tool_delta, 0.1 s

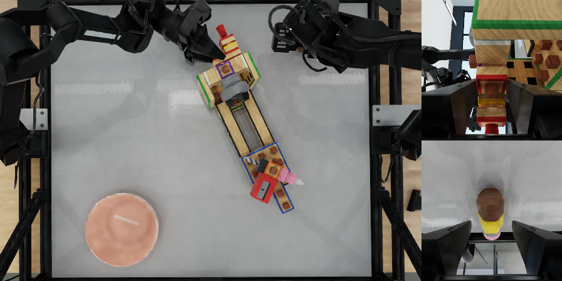R 236 677 270, 5 86 51, -100 1 7, 51. L 17 603 189, 84 1 -55, -1 100 0, 31. Camera 716, -1 100 1, 100 1 0

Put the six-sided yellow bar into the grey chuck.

R500500506500500500501 L500500500500500500469
